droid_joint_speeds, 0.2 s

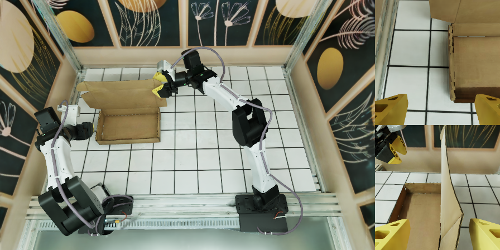R joints 31 130 114 -14 -59 -27, 426 115 234, -5 96 -27, 100 5 0, 53. L joints 32 64 46 -35 18 24, 276 413 159, 64 2 -77, 3 -100 -1, 59. Camera -167 -8 963, 49 -1 -87, -1 -100 0

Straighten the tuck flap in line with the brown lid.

[0.05, 0.05, 0.05, 0.04, 0.04, 0.09, 0.57, 0.00, 0.00, 0.00, 0.00, 0.00, 0.00, 0.36]
